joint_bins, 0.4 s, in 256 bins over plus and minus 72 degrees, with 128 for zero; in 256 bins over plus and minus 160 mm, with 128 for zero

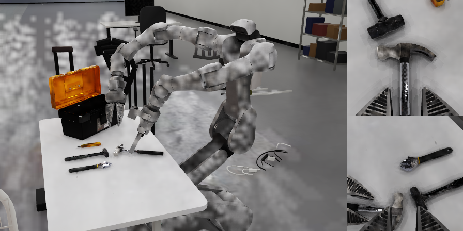R joints 23 -70 -121 -99 64 -30 36, 328 -209 141, 30 51 -81, 86 -51 0, 36. L joints 1 16 105 -91 -127 32 47, 268 -126 27, 35 -26 -90, -59 -81 0, 44. Base. Camera 914 1468 824, -45 -82 -34, -88 48 0

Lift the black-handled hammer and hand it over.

128 128 128 128 128 128 128 77 128 127 131 129 128 126 126 96 128 128 128
